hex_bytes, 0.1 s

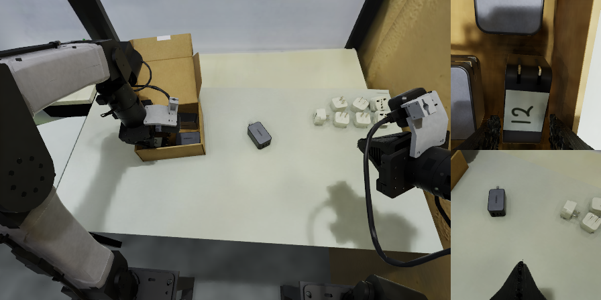R 215 358 193, -35 63 69, 91 4 42, 0. L -216 511 308, 6 100 -5, 9 -6 -99, 37. Camera 567, -4 88 47, 100 5 0

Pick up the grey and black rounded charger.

8088067F77F580A803FFF81680570E80A8077BF9DF
